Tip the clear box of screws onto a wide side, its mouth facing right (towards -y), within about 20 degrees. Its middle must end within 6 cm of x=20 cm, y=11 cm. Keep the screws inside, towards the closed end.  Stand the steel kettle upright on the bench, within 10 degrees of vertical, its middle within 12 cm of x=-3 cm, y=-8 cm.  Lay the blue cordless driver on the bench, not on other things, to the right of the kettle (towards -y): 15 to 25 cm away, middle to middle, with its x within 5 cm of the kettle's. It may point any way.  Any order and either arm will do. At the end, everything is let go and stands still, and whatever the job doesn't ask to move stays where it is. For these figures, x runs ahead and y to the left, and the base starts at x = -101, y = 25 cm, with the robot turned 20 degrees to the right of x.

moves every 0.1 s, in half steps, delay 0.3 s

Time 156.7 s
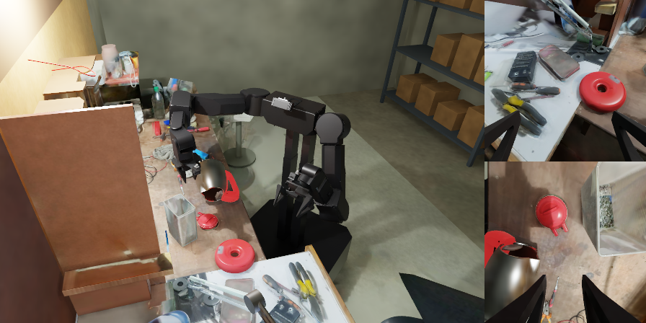C534 R449720532506600496415503448038e434666610 L539721488442546433427507568099e608765536

B517489512
B517489513
B517489512
B517490512
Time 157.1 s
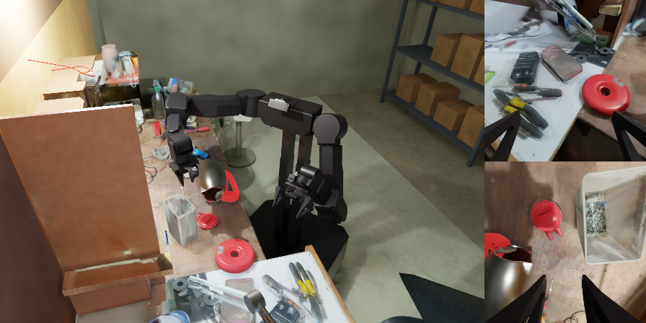C534 R447720527506600496416503446038e430666605 L538721485444546431425507566099e606765536

B518490512
B518490512
B518490513
B518490513
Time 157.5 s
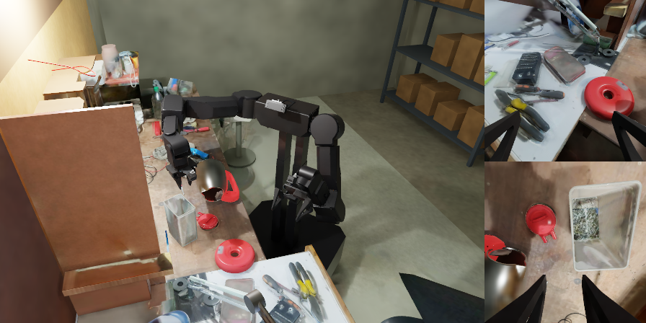C534 R445720522506600497417503444038e427666600 L538721483446546430423507564099e604765535

B518490512
B518490512
B518490512
B518490512
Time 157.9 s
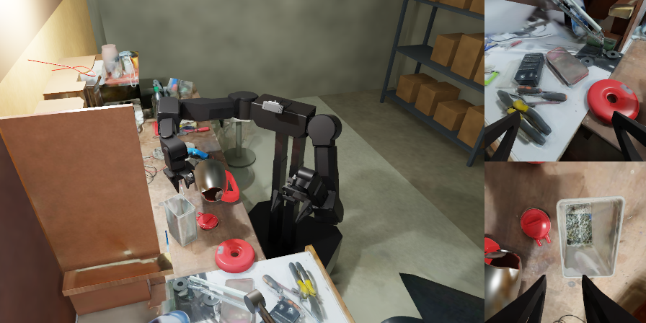C534 R444720518506600497419503442038e423666595 L537721480447546429422507562099e602765534

B518490512
B518490512
B518490512
B518490512
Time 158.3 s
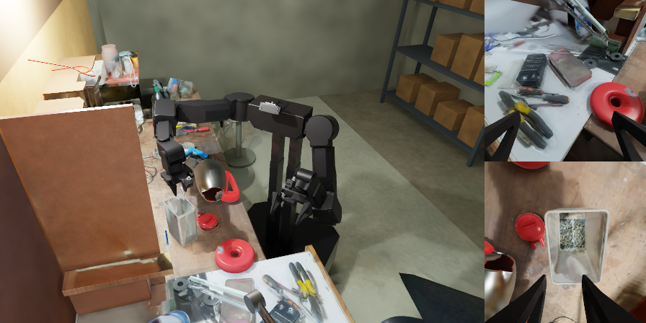C534 R442720512506600497420503440038e420666589 L536721477449546427420507560099e600765533

B518490512
B518490512
B513492509
B509495505
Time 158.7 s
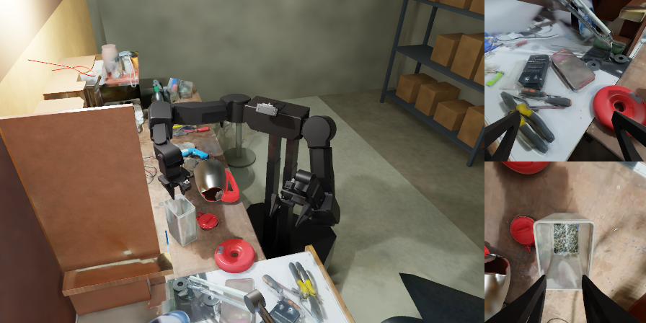C534 R440720507506600497422503438038e416666583 L536721475451546426419507558099e598765532

B505497502
hold
hold
hold
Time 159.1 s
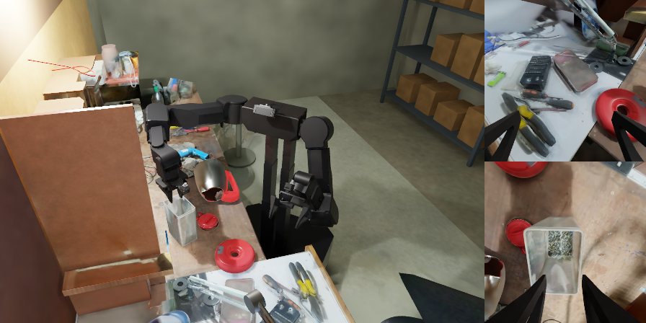C534 R439720503506600497423503436038e414666579 L535721473453546425418507556099e596765531

R487502498499502498500
R473506496
R465526493
R465546493500506500500e506492495
R472574499503506501500e506496490
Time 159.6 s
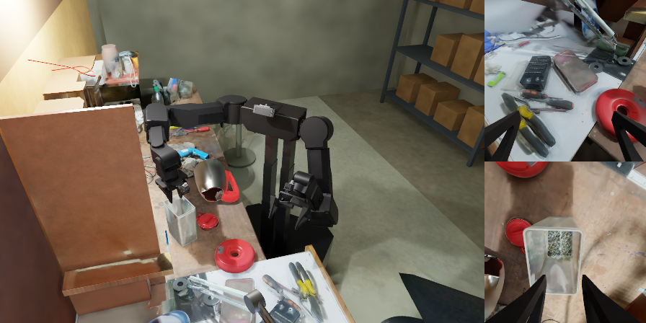C534 R439720503506600497424503435038e414666579 L535721472453546425418507556099e596765531

R477584508505504506500
R491546500
R498552505
R500566504e507510483
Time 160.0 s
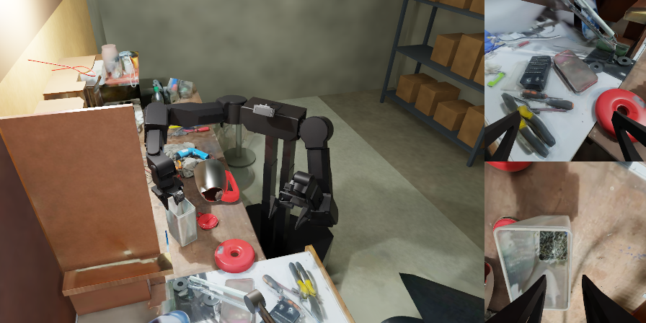C534 R435728502507600497423504436038e414666578 L535721472453546425418507556099e596765531

R499564507e509506482
R495548512508500503500
R505518497502500499462
R504512495500500500462
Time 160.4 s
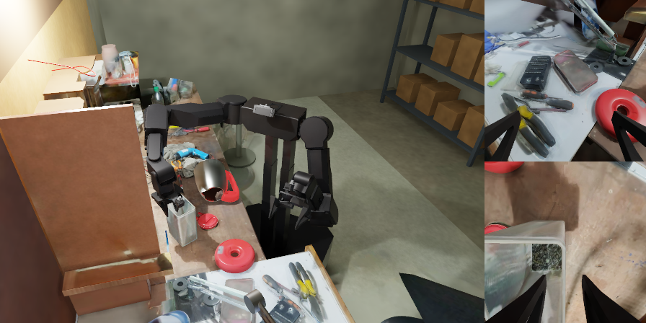C534 R433737501507600494422502437038e414667577 L535721472453546425418507556099e596765531

R504512498502500499477
R502512499
R502512499
R501512497
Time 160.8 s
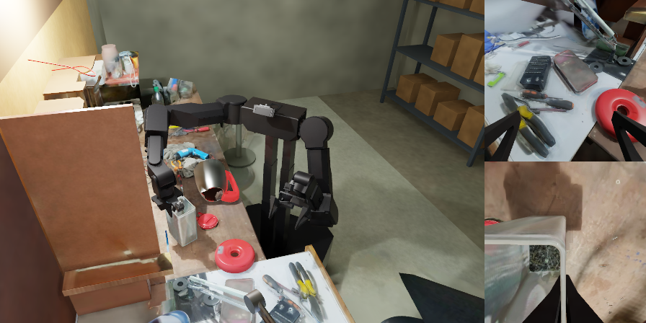C534 R433740502507600495422502437003e415668576 L535721472453546425418507556099e596765531

R501498497
R501486497
R501464497
R502446495e512456501
R501438488e515448503
R495440487494498505497
R504468491
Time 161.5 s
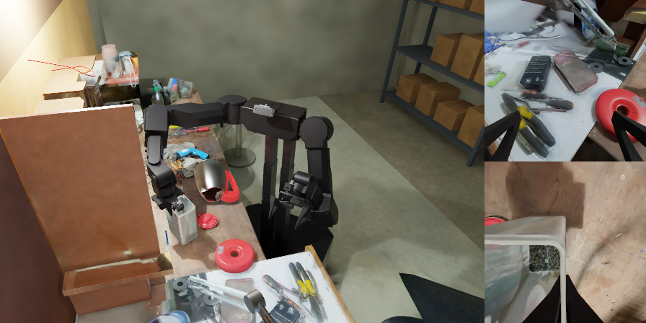C534 R433739504508600499422505438003e415667576 L535721472453546425418507556099e596765531

R503488494
R503492494
R505492493
R505492493
